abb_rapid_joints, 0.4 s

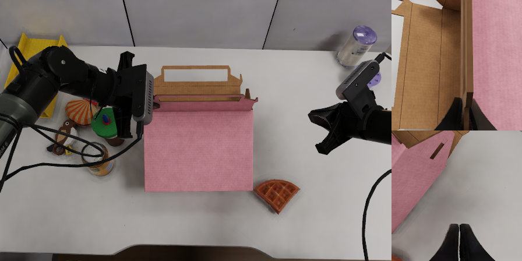R joints -15 77 -50 50 53 -86, 323 -246 231, 48 52 -71, 73 -68 0, 0. L joints -17 95 -76 -39 60 92, 339 86 252, 16 -61 -78, -98 -2 -19, 2. Camera 10 5 863, 40 -1 -91, 0 -100 1
T_ROB_R: MoveAbsJ [-15.1,77.2,-49.9,50.2,52.6,-86.3], vmax, fine, tool0;
T_ROB_R: g_MoveTo 0.0;
T_ROB_L: MoveAbsJ [-16.8,94.9,-76.4,-39.1,59.9,91.7], vmax, fine, tool0;
T_ROB_L: g_MoveTo 2.5;

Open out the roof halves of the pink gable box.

T_ROB_R: MoveAbsJ [-15.1,77.2,-49.8,50.2,52.5,-86.3], vmax, fine, tool0;
T_ROB_L: MoveAbsJ [-15.9,87.9,-71.9,-42.3,55.0,96.9], vmax, fine, tool0;
T_ROB_L: g_MoveTo 0.0;
